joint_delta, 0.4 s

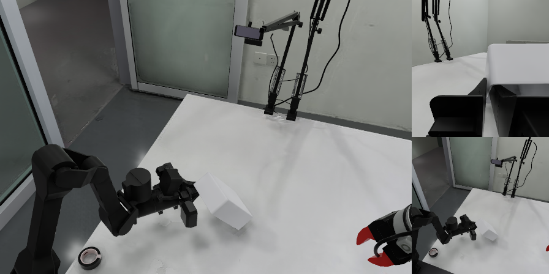R joints -27 115 31 81 17 1, 375 -250 116, 71 -70 -5, -70 -72 0, 1. Camera -195 -447 809, 72 25 -65, 35 -94 3

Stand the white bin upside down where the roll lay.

R503544490555501502540
